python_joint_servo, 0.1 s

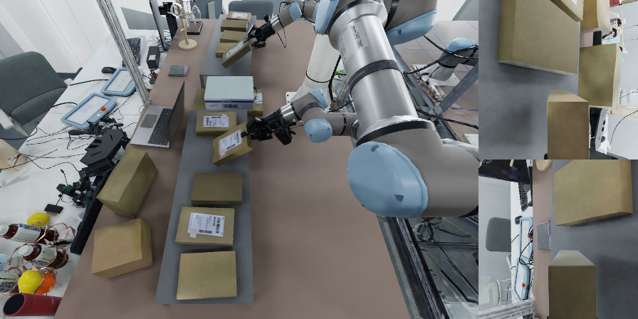R joints 5 -89 136 -90 38 176, 375 -253 254, 82 -1 -58, -58 1 -82, 36. L joints -6 -58 -135 -119 -38 -183, 371 461 243, 81 9 -57, 57 7 82, 32. Camera 376 1055 918, 2 -58 -81, -100 -3 0
right.servo_j([0.094, -1.549, 2.368, -1.568, 0.671, 3.076])
right.gripper.move(0.036)
left.servo_j([-0.112, -1.019, -2.363, -2.081, -0.671, -3.199])
left.gripper.move(0.032)

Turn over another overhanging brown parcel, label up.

right.servo_j([0.093, -1.546, 2.332, -1.539, 0.670, 3.081])
right.gripper.move(0.005)
left.servo_j([-0.108, -1.046, -2.336, -2.053, -0.669, -3.220])
left.gripper.move(0.005)
